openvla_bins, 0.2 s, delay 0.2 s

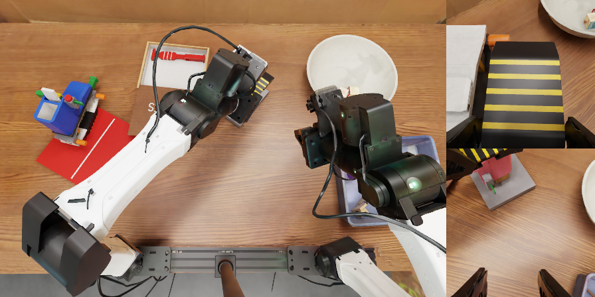R 173 -35 582, -23 -32 92, 94 -32 12, 38. L 51 -131 652, 43 -33 84, 79 60 -17, 55. Camera 816, 1 -30 -95

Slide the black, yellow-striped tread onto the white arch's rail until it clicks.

128 128 128 128 128 128 99 125 126 130 128 128 128 38
